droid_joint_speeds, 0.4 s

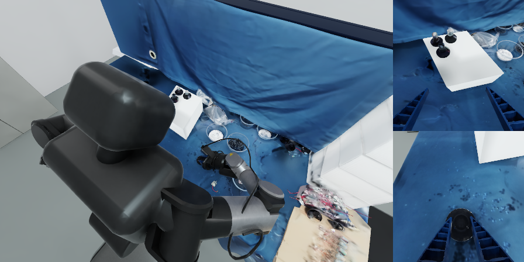R joints -50 -51 80 -79 54 -30 0, 328 -52 34, 0 71 -71, 100 0 0, 32. L joints 23 27 29 -142 -122 -65 -76, 335 322 255, 79 -19 -58, -24 -97 0, 101. Camera -14 -255 945, 45 32 -83, 58 -81 0

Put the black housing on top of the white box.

[-0.36, 0.12, 0.09, 0.00, -0.02, -0.04, 0.35, 1.00, 0.00, 0.00, 0.00, 0.00, 0.00, 0.00, 0.00, 0.00]
